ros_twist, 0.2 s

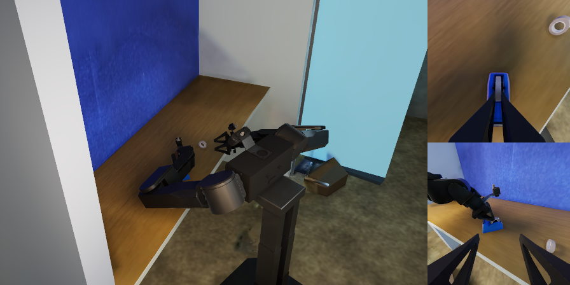R 531 -230 151, 69 71 -14, 72 -70 1, 71. L 632 -79 62, 51 -27 -82, -47 -88 0, 10. Base. Camera -515 925 1230, 56 -61 -56, -74 -68 0

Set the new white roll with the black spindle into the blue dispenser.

right_twist: {linear: {x: 0.000, y: 0.000, z: 0.000}, angular: {x: 0.00, y: 0.00, z: 0.00}}
right_gripper: {position: 0.072}
left_twist: {linear: {x: -0.004, y: -0.003, z: -0.004}, angular: {x: 0.00, y: 0.00, z: 0.00}}
left_gripper: {position: 0.000}
cmd_vel: {linear: {x: 0.000, y: 0.000}, angular: {z: 0.00}}
